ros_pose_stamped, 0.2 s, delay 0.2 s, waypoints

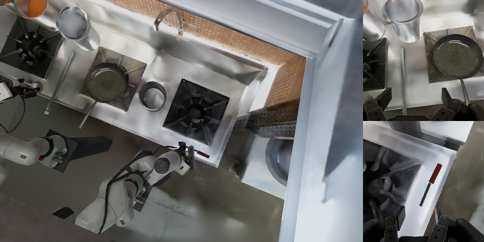R 372 -522 212, 18 -26 -95, -88 -47 -4, 56. L 349 355 389, 47 2 -88, -4 -100 -5, 87. Camera 470 -450 1383, 5 3 -100, 44 -90 0
right_pose: {position: {x: 0.3724, y: -0.5218, z: 0.2116}, orientation: {x: 0.845, y: -0.510, z: 0.147, w: 0.063}}
right_gripper: {position: 0.0560}
left_pose: {position: {x: 0.3487, y: 0.3547, z: 0.3893}, orientation: {x: -0.969, y: 0.026, z: -0.244, w: 0.017}}
left_gripper: {position: 0.0872}

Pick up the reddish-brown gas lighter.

right_pose: {position: {x: 0.3909, y: -0.5703, z: 0.1605}, orientation: {x: 0.799, y: -0.581, z: 0.130, w: 0.077}}
right_gripper: {position: 0.0559}
